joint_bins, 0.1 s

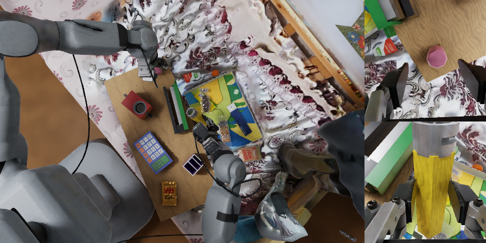R joints -11 48 -32 88 12 -18 -55, 521 -25 193, 17 62 -77, 96 5 26, 37. L joints 124 58 -60 -86 -28 -12 48, 512 233 213, 3 -6 -100, -74 67 -7, 58. Camera 438 -45 1390, 2 5 -100, 78 -63 -1

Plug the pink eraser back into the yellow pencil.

128 128 128 128 128 128 128 0 129 131 128 131 129 124 132 152
